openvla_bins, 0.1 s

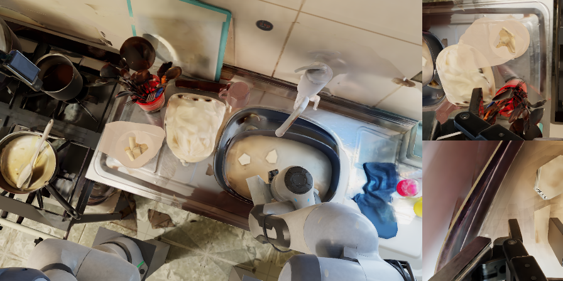R 214 174 1217, 1 23 97, -30 -93 22, 29. L -370 -113 718, 19 38 91, -93 -24 30, 88. Camera 1368, 0 -23 -97

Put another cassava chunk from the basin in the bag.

128 128 128 128 128 128 85 128 128 128 128 128 128 255
